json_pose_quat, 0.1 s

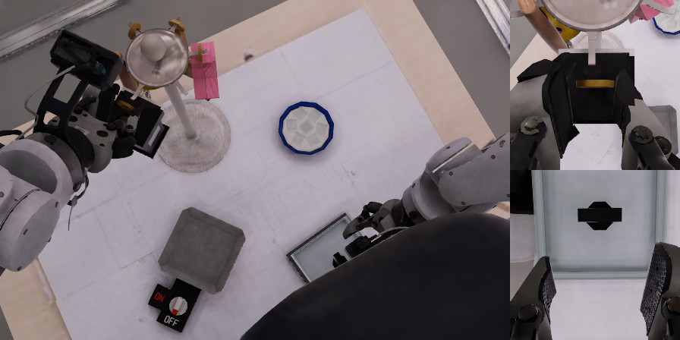R 194 -168 102, -8 56 -82, 99 15 0, 61. L 479 76 406, 43 -56 -71, -80 -61 0, 23. Camera 195 35 1134, 19 -10 -98, -45 -89 0
{"right": {"position": [0.194, -0.168, 0.102], "rotation": [0.225, -0.623, -0.723, -0.195], "gripper": 0.061}, "left": {"position": [0.479, 0.076, 0.406], "rotation": [0.169, 0.828, -0.411, 0.342], "gripper": 0.023}}

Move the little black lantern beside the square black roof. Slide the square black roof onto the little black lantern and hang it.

{"right": {"position": [0.193, -0.168, 0.102], "rotation": [0.225, -0.623, -0.724, -0.194], "gripper": 0.060}, "left": {"position": [0.485, 0.071, 0.398], "rotation": [0.169, 0.828, -0.412, 0.341], "gripper": 0.009}}
